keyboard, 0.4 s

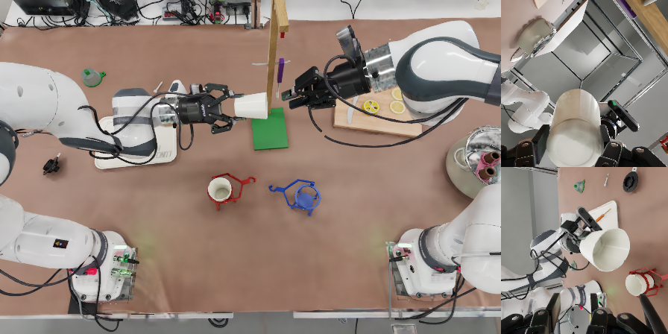R 88 599 394, -85 52 -2, 52 85 1, 34. L -32 707 446, 99 -14 -2, -8 -70 71, 55. Camera 1045, -1 93 36, 100 1 0

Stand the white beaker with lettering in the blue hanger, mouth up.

R> f1 x1 L> d10 r11 s28 l7 x40
